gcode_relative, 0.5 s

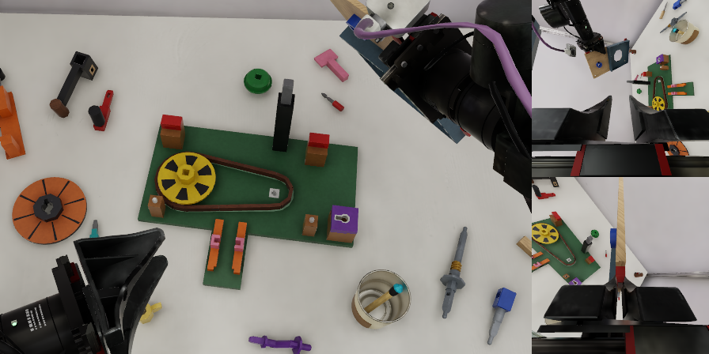R 375 -163 376, 82 34 -46, 55 -65 52, 6. L 152 105 358, 43 -89 -16, -33 1 -94, 36. Camera -12 22 863, 44 -4 -90, -1 -100 4

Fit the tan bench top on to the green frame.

T1 G91 G1 X-37.5 Y36.2 Z20.0 A10.4 B4.4 C8.1 S0.0
T2 G91 G1 X-0.4 Y-0.2 Z-0.4 A-0.1 B0.0 C0.0 S35.0
